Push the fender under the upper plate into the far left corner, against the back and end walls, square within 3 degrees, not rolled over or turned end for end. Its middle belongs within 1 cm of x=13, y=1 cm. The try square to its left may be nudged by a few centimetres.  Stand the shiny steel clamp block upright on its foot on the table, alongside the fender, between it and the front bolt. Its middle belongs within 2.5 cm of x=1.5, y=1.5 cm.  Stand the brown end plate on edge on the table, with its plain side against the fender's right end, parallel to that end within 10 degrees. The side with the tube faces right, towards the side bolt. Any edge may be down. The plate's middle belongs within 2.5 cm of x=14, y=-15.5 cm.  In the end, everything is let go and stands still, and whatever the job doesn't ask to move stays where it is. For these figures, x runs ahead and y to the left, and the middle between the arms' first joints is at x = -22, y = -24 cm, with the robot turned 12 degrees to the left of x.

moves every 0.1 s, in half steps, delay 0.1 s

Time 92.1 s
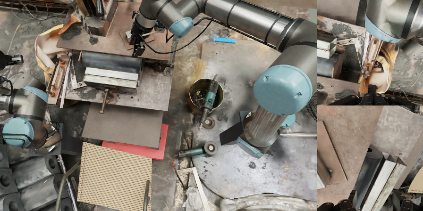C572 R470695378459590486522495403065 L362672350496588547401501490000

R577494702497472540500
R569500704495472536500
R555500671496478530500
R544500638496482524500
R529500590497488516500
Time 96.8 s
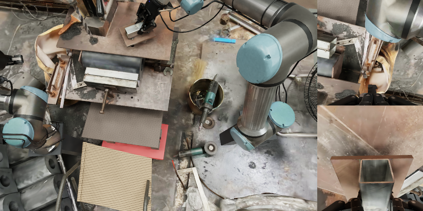C572 R472698407441577474539499408041 L362672350496588547401501490000

hold
hold
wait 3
R505502486498506502490
R510500473498512502490
R527496434498532506490
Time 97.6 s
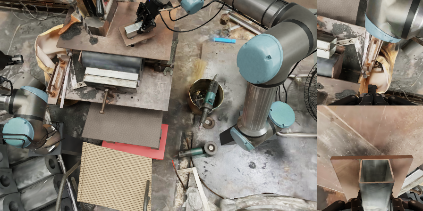C572 R472697406440576475538499408041 L362672350496588547401501490000

R540490399495550510490
R555484360495570514490
R567482331493584516490
R572484311493594517490
R577486303493598519490
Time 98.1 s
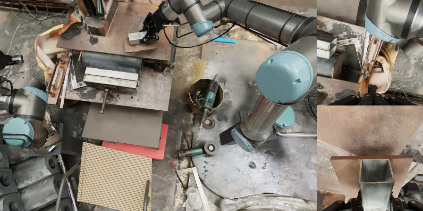C572 R479695388432573494507499400041 L362672350496588547401501490000

R568498323484594527490
R558510348477590534490
R543518383464582547490
R531526410453576561490
R521532431447570570490
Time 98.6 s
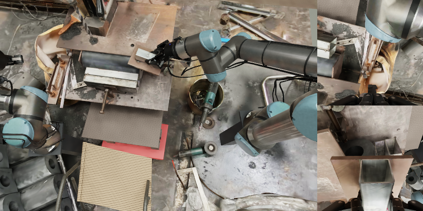C572 R486696365425563519465487407041 L362672350496588547401501490000

R516536443442566578490
R512544451440564580490
R511548455440562582490
R509552459438562582490
R509554463438562584490
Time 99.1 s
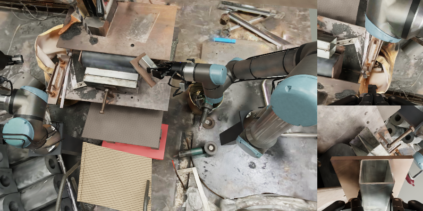C572 R488703357414536535450441437041 L362672350496588547401501490000

R506556468438562584490
R506558474440564584490
R501580484440562584490
R497602492442562582490
R488628505442560580490
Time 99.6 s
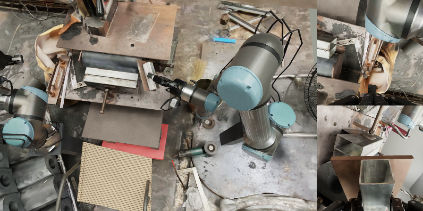C572 R488711353417516553465411471041 L362672350496588547401501490000

R483646519444558578490
R476638528455546561490
R471624534466536546490
R469598536480522529490
R469578536489514517490
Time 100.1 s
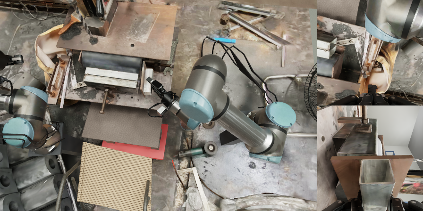C572 R484730356430505571496400502041 L362672350496588547401501490000

R476552526495508508490
R485534519498504504490
R493520512
R499512508
R502508506
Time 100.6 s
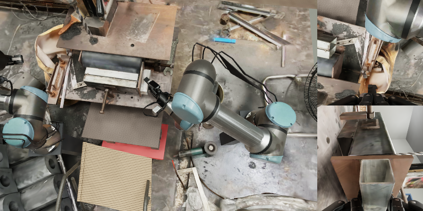C572 R480737359433503574501400506041 L362672350496588547401501490000

R502504504
R502504502
hold
hold
hold
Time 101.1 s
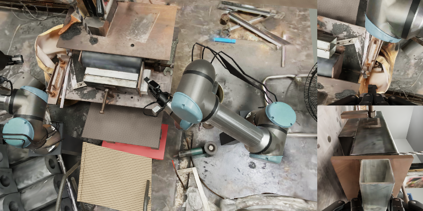C572 R480738360433503574501400506041 L362672350496588547401501490000

R501498512
R502498526
R501498544
R502496558
R503496566
R505496573
